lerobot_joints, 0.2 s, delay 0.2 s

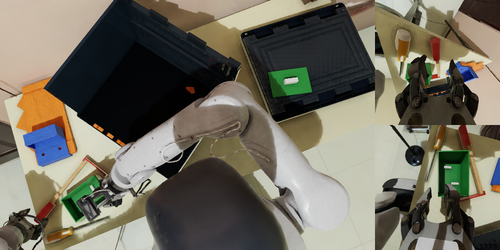R joints -155 102 142 -89 18 -8 11, 271 245 100, -11 67 -74, 99 13 -3, 31. L joints 70 11 -51 -107 -136 40 23, 335 464 79, 23 -12 -96, 92 35 18, 51. Camera 169 -7 1166, 16 -10 -98, -51 -86 0
{"right_j1.pos": -154.6, "right_j2.pos": 102.2, "right_j3.pos": 142.1, "right_j4.pos": -88.5, "right_j5.pos": 18.1, "right_j6.pos": -8.4, "right_j7.pos": 10.8, "right_grip.pos": 25, "left_j1.pos": 69.8, "left_j2.pos": 11.5, "left_j3.pos": -50.8, "left_j4.pos": -107.2, "left_j5.pos": -135.6, "left_j6.pos": 39.6, "left_j7.pos": 23.0, "left_grip.pos": 42}

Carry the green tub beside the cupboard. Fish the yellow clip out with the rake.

{"right_j1.pos": -155.9, "right_j2.pos": 101.2, "right_j3.pos": 143.4, "right_j4.pos": -88.5, "right_j5.pos": 16.6, "right_j6.pos": -7.9, "right_j7.pos": 12.2, "right_grip.pos": 26, "left_j1.pos": 74.2, "left_j2.pos": 11.2, "left_j3.pos": -54.8, "left_j4.pos": -106.1, "left_j5.pos": -138.2, "left_j6.pos": 41.0, "left_j7.pos": 24.9, "left_grip.pos": 43}
